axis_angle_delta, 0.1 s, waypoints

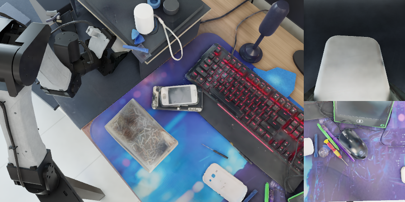R 276 -278 311, 44 0 -90, -2 -100 -1, 98. L 385 423 16, 93 2 -38, 2 -100 1, 55. Camera 159 8 746, 24 27 -93, 75 -66 0

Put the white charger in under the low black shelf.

right position: 0.0 0.0 0.0; rotation: 0.58 -0.63 -0.51 0.1
left position: 0.1 0.6 -0.2; rotation: 0.11 0.17 0.98 2.0; gripper: 1.4
